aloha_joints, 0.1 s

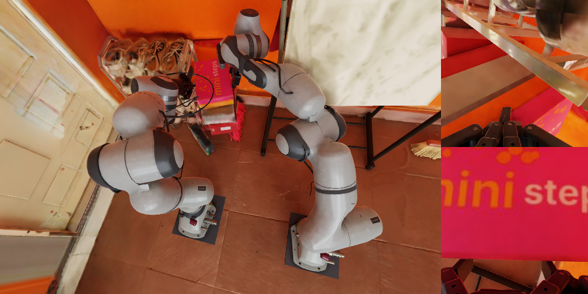R joints 28 45 12 -53 5 102 -76, 607 217 485, -7 25 -96, 94 34 2, 88. L joints 15 -13 5 -143 -67 146 -26, 539 398 494, 66 -31 -69, 75 27 60, 0. Camera -106 -2 1326, 37 20 -91, 24 -96 -12
[0.265, -0.229, 0.093, -2.496, -1.170, 2.546, -0.457, 0.00, 0.494, 0.793, 0.216, -0.918, 0.091, 1.785, -1.322, 1.00]

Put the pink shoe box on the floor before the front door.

[0.265, -0.248, 0.086, -2.489, -1.149, 2.515, -0.490, 0.00, 0.506, 0.808, 0.223, -0.873, 0.097, 1.763, -1.309, 1.00]
